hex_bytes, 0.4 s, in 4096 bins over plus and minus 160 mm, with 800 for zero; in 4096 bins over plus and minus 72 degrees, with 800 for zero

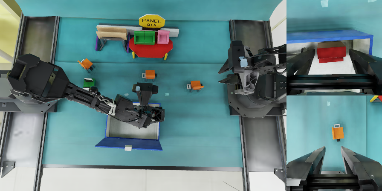R 275 648 217, -48 88 2, 3 -1 100, 27. L 19 824 119, 14 95 26, 99 -12 -8, 60. Camera 869, 0 97 22, 100 0 0

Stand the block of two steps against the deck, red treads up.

80080080080080080097680080080080080080071E
